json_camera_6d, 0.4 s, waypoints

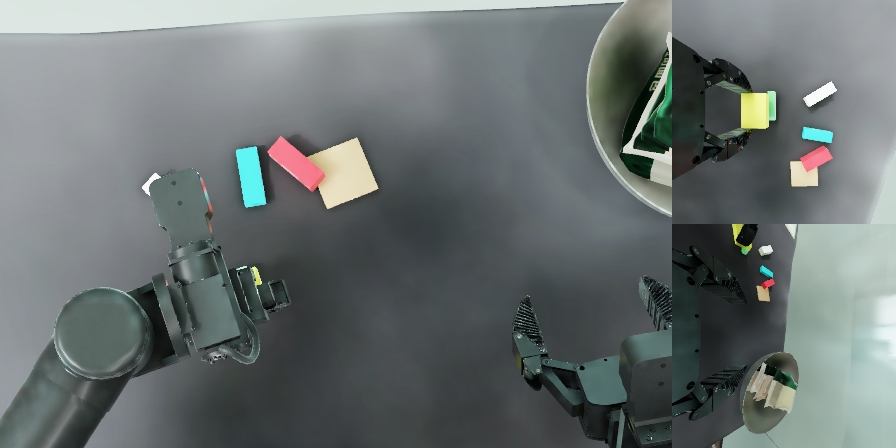R 234 59 1012, -13 -68 72, 98 -18 1, 105. L -108 96 1154, 3 12 99, 95 -32 1, 67. Camera 1215, 0 -18 -98
{"right": {"position": [0.234, 0.059, 1.012], "rotation": [-0.121, -0.707, -0.697, 0.984, -0.177, 0.009], "gripper": 0.105}, "left": {"position": [-0.108, 0.096, 1.154], "rotation": [-0.322, -0.939, 0.124, 0.946, -0.323, 0.011], "gripper": 0.067}}

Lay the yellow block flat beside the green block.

{"right": {"position": [0.234, 0.059, 1.012], "rotation": [-0.121, -0.707, -0.697, 0.984, -0.177, 0.009], "gripper": 0.105}, "left": {"position": [-0.113, 0.110, 1.156], "rotation": [-0.322, -0.935, 0.148, 0.947, -0.318, 0.053], "gripper": 0.056}}
